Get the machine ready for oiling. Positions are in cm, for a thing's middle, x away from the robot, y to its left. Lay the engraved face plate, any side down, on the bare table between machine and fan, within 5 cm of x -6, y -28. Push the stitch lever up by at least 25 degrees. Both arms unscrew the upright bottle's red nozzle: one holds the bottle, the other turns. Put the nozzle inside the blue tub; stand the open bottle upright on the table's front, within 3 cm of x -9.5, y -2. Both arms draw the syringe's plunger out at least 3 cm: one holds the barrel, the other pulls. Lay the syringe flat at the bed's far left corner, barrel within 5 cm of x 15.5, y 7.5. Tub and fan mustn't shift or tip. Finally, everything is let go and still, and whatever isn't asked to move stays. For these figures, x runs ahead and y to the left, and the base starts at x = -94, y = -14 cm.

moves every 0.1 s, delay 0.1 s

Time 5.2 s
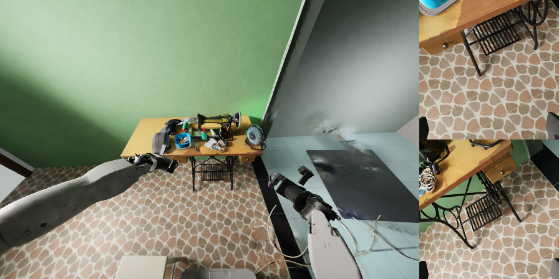C545 R579637329500561579585542468089e580650187 L449653365526577558591500459089e370586249 E500544

B520501500
B520501500
B520501500
B520501500
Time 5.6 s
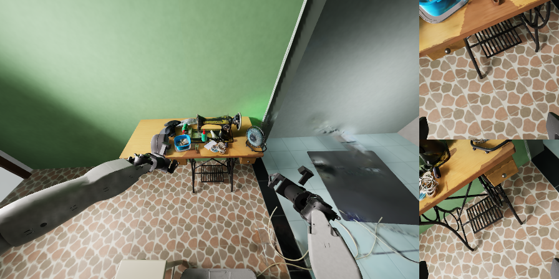C545 R576641325500561579585542468089e577653183 L445657361526577558591500459089e367590245 E500544

B520501500
B520501500
B520501500
B520501500
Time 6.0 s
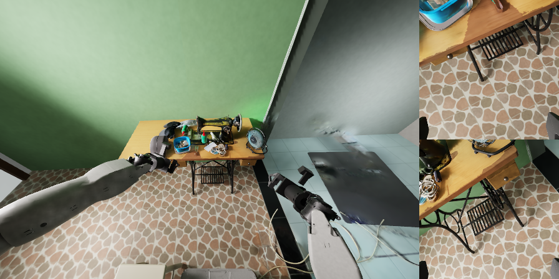C544 R580639327500561579585542468089e581651185 L449654363526577558591500459089e370587247 E500544

B520501500
B520502500
B520502500
B520502500
